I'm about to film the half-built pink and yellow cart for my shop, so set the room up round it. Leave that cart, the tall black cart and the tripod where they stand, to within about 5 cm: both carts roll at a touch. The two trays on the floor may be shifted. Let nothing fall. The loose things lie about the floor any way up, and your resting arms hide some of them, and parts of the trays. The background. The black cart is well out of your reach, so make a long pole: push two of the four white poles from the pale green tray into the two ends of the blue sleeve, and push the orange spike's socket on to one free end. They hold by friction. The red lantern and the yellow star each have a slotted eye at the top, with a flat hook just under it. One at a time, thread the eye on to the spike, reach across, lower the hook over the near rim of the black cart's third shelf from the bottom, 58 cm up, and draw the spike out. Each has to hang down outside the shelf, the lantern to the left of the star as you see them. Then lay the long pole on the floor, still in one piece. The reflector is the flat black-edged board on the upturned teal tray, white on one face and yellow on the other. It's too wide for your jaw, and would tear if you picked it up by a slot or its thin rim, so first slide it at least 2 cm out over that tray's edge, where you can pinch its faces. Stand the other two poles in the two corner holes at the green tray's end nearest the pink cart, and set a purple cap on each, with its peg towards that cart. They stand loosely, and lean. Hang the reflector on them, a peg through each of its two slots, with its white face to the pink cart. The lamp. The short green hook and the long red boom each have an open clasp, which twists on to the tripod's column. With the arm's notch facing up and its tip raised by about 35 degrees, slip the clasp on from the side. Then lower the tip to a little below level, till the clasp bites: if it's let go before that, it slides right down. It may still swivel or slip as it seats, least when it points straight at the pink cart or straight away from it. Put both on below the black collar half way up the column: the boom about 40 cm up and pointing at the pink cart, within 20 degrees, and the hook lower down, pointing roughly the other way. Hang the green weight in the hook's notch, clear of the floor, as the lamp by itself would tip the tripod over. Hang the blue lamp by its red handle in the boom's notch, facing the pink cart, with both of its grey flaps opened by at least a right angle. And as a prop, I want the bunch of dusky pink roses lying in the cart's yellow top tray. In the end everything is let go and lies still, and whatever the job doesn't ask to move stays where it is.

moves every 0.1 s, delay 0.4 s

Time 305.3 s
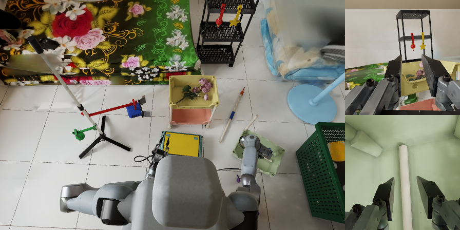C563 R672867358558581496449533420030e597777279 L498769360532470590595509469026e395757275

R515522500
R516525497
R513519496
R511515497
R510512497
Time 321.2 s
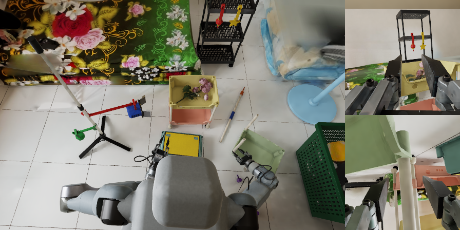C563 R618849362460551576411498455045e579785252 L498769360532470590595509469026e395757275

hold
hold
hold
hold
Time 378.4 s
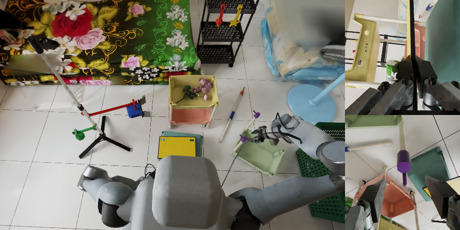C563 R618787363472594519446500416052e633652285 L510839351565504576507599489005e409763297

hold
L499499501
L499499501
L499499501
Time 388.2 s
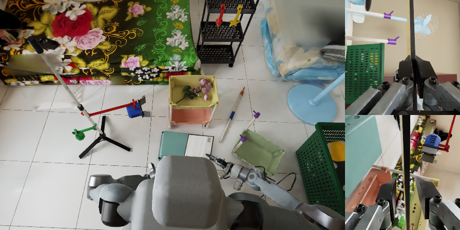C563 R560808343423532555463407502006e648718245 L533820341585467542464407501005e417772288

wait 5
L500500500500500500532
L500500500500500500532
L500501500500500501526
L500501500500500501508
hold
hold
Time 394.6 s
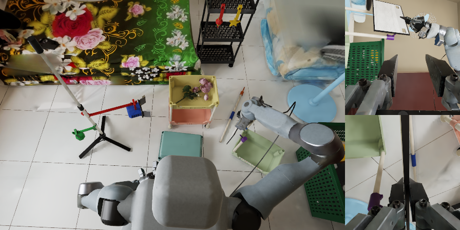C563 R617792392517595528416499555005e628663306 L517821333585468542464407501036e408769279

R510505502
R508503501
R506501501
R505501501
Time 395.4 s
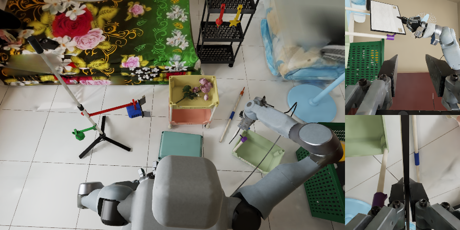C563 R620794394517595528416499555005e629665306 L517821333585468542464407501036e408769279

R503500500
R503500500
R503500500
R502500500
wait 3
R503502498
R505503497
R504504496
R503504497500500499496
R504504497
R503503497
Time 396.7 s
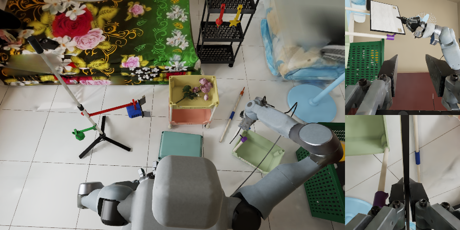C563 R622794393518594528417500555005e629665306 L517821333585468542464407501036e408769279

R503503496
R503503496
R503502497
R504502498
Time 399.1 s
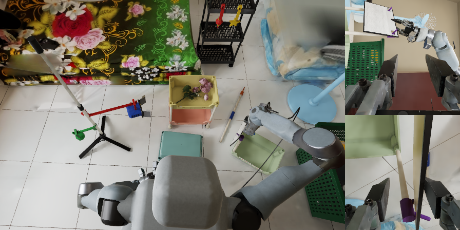C563 R629800389519594528417501555044e632668303 L517821333585468542464407501036e408769279

R496484496
R493468491
R492458492
R492458492
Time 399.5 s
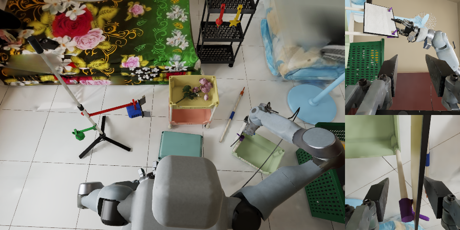C563 R629800389519594528417501555044e633667302 L517821333585468542464407501036e408769279

R493459492
R492458492
R495474496
R498490499
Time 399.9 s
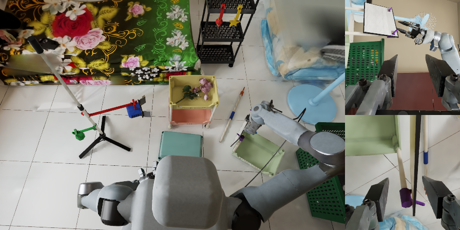C563 R627786385519594527417501555044e634662295 L517821333585468542464407501036e408769279

hold
hold
hold
hold
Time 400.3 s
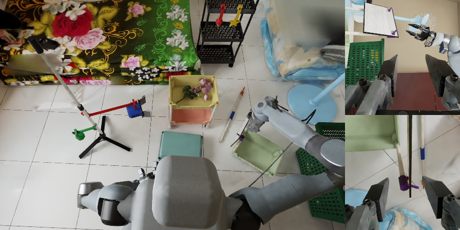C563 R625776383519594528417501555044e635657289 L517821333585468542464407501036e408769279

hold
hold
hold
hold
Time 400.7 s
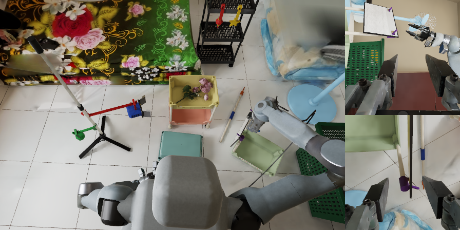C563 R625776383519594528417501555044e635657289 L517821333585468542464407501036e408769279

hold
hold
hold
hold
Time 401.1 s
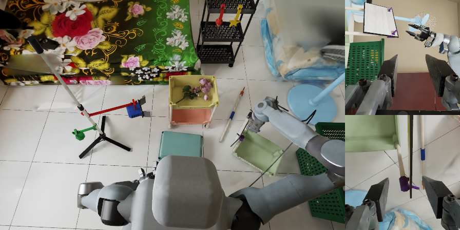C563 R625776383519594528417501555044e635657289 L517821333585468542464407501036e408769279

hold
hold
hold
hold
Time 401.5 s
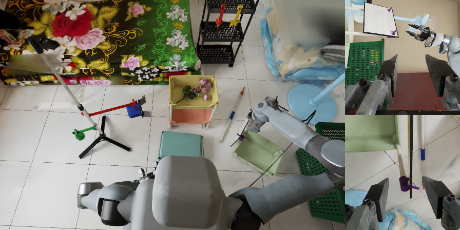C563 R625776383519594528417501555044e635657289 L517821333585468542464407501036e408769279

done
